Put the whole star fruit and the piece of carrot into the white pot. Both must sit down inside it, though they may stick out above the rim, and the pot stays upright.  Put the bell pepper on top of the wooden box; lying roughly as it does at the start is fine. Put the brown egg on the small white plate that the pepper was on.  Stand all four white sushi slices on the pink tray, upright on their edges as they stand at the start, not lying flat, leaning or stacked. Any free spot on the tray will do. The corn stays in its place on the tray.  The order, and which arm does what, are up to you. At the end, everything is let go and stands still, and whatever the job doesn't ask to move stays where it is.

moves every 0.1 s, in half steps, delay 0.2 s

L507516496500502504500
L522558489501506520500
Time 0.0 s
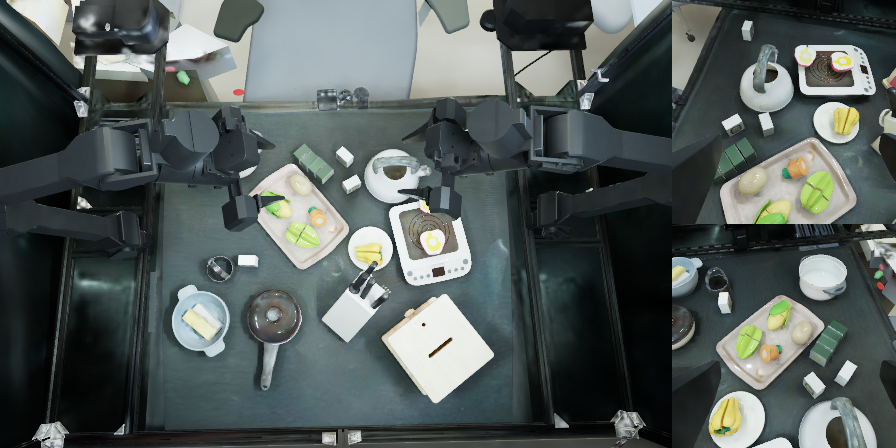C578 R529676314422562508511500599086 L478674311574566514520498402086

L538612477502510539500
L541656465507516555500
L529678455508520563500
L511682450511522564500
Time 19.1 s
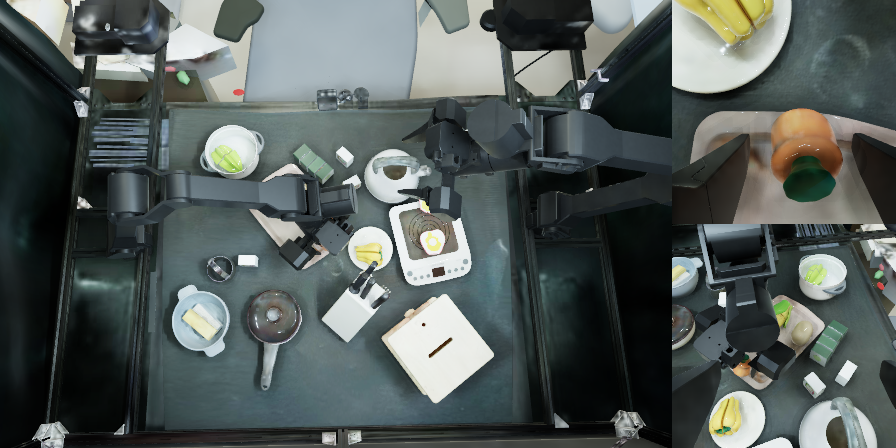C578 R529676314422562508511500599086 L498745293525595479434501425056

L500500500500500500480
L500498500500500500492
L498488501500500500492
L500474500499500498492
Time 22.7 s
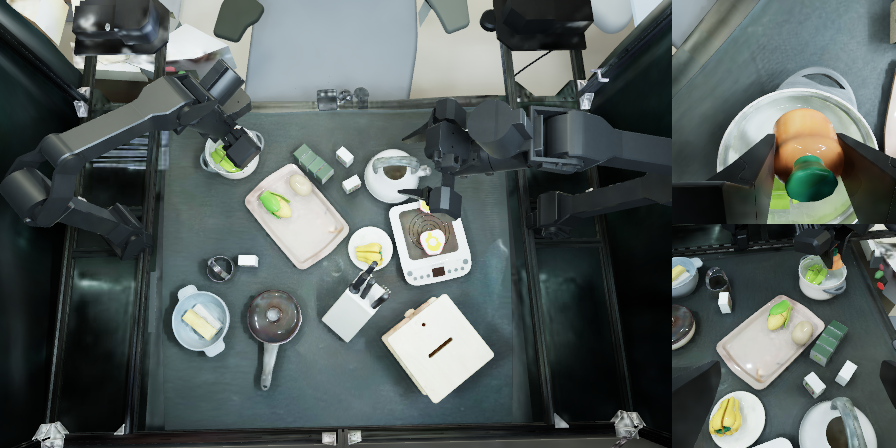C578 R529676314422562508511500599086 L448727350518597517567500426028

L500526500
L502516499
L500516500
L500520500
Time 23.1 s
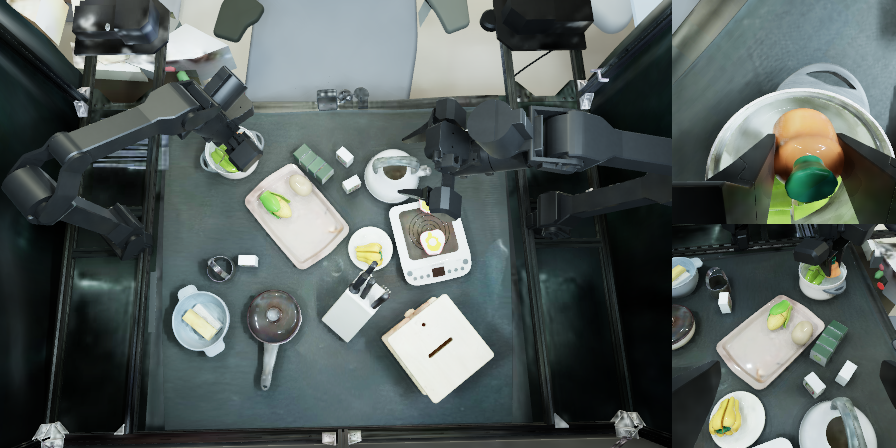C578 R529676314422562508511500599086 L448732350518597517567500426028

L500520500
L500516500
L500516500
L500516500
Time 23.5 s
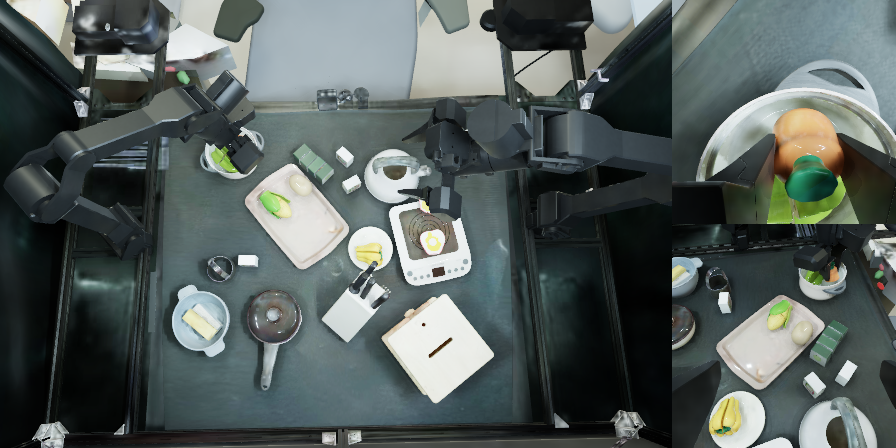C578 R529676314422562508511500599086 L448736350518597517567500426028

L500512500
L500512500
L500512500
L500512500
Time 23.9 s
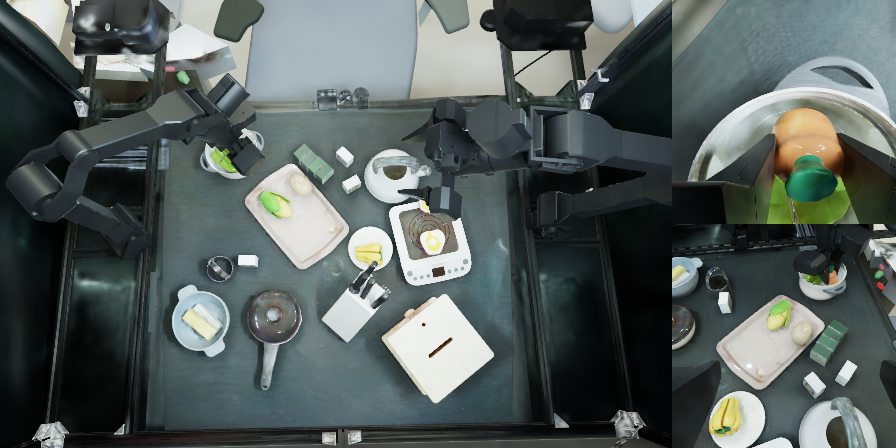C578 R529676314422562508511500599086 L448738350518597517567500426028

L500510500
L499510498
L500508500
L500508500
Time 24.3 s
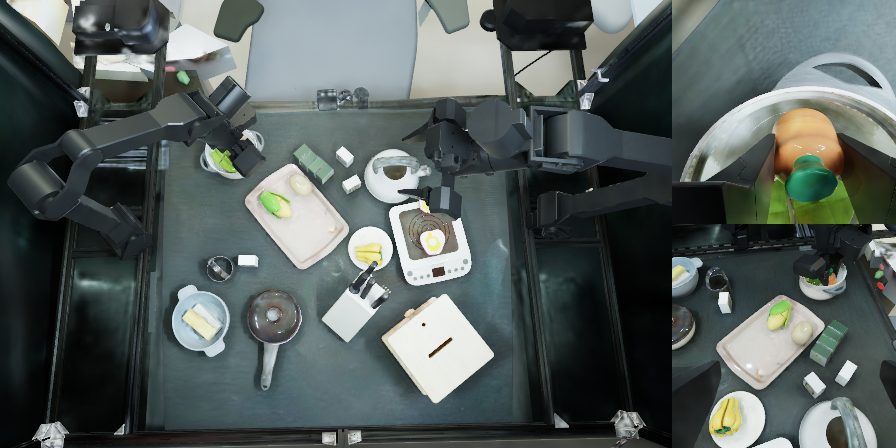C578 R529676314422562508511500599086 L448740350518597517567500426028

L500508500
L500510500
L500510500
L500510500
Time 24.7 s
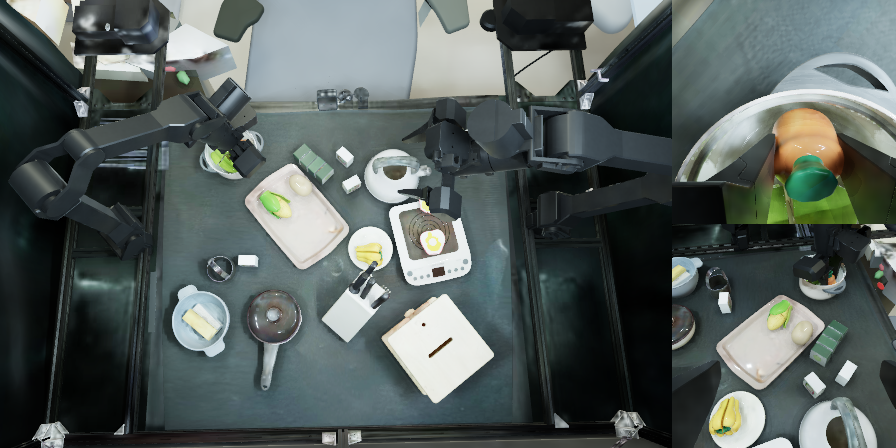C578 R529676314422562508511500599086 L448742350519597517567500426028

L500510500
L500508500
hold
hold
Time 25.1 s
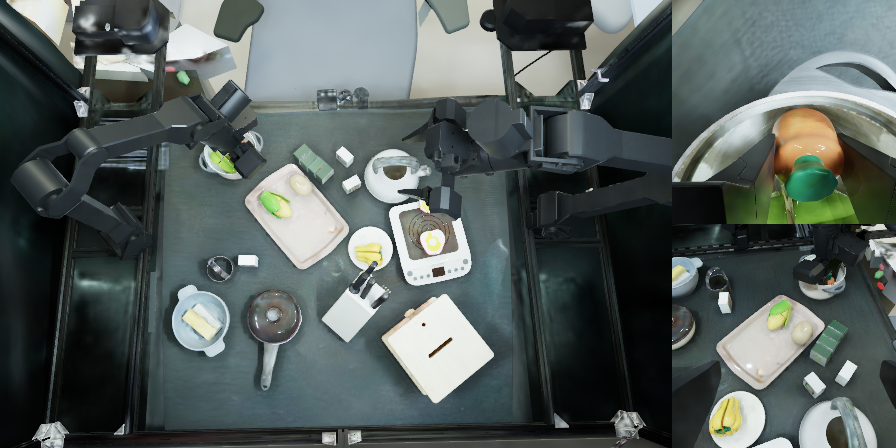C578 R529676314422562508511500599086 L448744350518597517567500426028

hold
hold
L500502500500500500514
L500500500500500500514
L499500498500500500510
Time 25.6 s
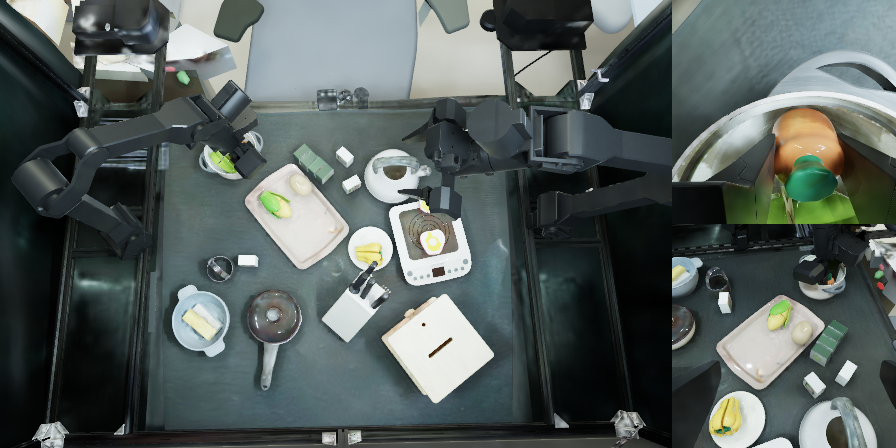C578 R529676314422562508511500599086 L448744350518597517567500426029

hold
L500488500
L500476500
L500470500
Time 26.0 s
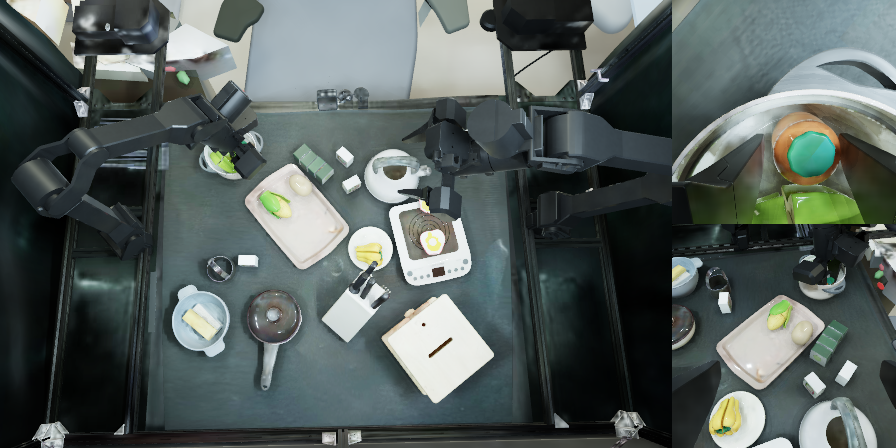C578 R529676314422562508511500599086 L448744350518597517567500426040

L500470500
L500470500
L500472500
L500472500
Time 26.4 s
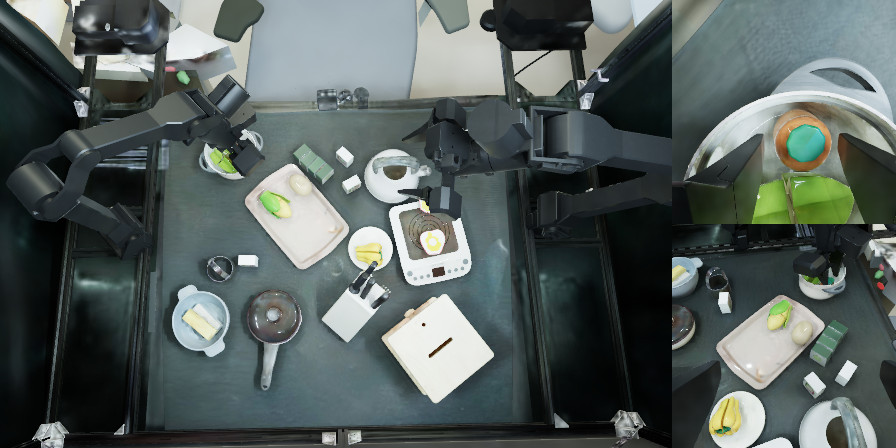C578 R529676314422562508511500599086 L448738350518597517567500426040

L500470500
L500470500
L500470500
L500470500
